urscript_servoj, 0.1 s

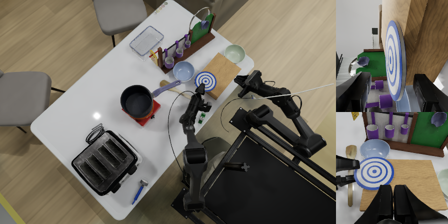R joints -17 29 -36 18 40 -20, 207 -302 245, 84 -7 -54, -3 -100 8, 0. L joints -46 133 -82 47 -41 54, 332 -205 104, 26 -95 -18, -5 18 -98, 49. Camera 216 227 1154, 16 -19 -97, -77 -64 0
servoj([-0.2951, 0.5131, -0.6304, 0.3147, 0.7034, -0.3455]) # right
rq_move(255) # right
servoj([-0.8115, 2.3288, -1.4360, 0.8221, -0.7155, 0.9401]) # left
rq_move(110) # left

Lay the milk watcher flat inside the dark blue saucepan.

servoj([-0.8174, 2.3340, -1.4393, 0.8310, -0.7042, 0.9450]) # left
rq_move(109) # left
